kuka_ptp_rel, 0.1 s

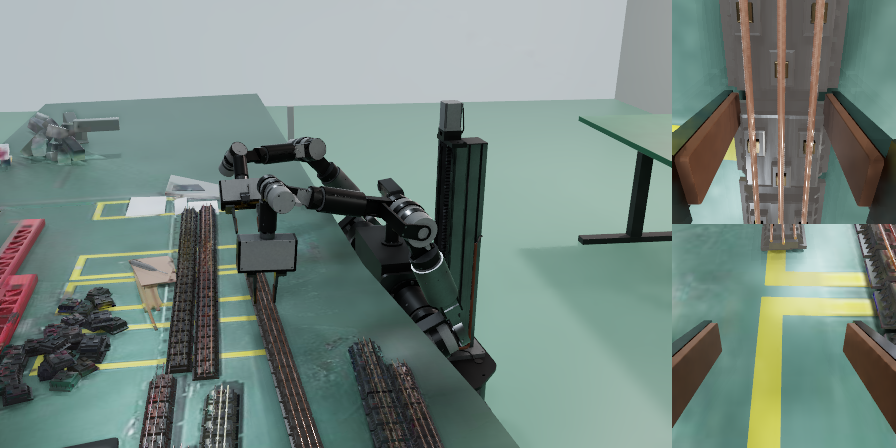R joints 49 99 119 45 36 71 -69, 537 81 81, 1 80 -60, 100 -1 0, 59. L joints 116 -80 -84 -48 3 -102 -80, 536 459 34, 6 -5 -100, -100 -1 -6, 39. Torso joints 0. Base. Camera 718 2123 835, -20 -92 -34, -98 21 0

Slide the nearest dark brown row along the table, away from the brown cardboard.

L: PTP_REL {A1 0.02, A2 0.45, A3 0.21, A4 0.13, A5 0.27, A6 0.00, A7 0.45}
L: GRIP(0.0)
